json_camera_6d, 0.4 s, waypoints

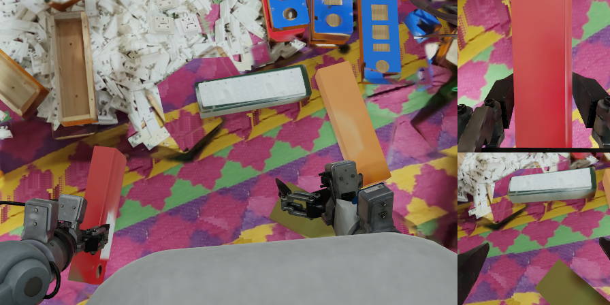R 128 34 987, -35 -43 83, 93 -24 27, 101. L -247 134 1051, 14 -10 98, 99 12 -13, 47. Camera 1201, 0 -22 -97
{"right": {"position": [0.128, 0.034, 0.987], "rotation": [-0.080, -0.872, -0.483, 0.933, -0.235, 0.271], "gripper": 0.101}, "left": {"position": [-0.247, 0.134, 1.051], "rotation": [0.100, -0.988, -0.118, 0.985, 0.115, -0.128], "gripper": 0.047}}

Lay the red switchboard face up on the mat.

{"right": {"position": [0.062, 0.044, 0.984], "rotation": [-0.012, -0.952, -0.305, 0.907, -0.139, 0.397], "gripper": 0.101}, "left": {"position": [-0.219, 0.129, 1.035], "rotation": [0.042, -0.992, -0.119, 0.955, 0.074, -0.286], "gripper": 0.005}}
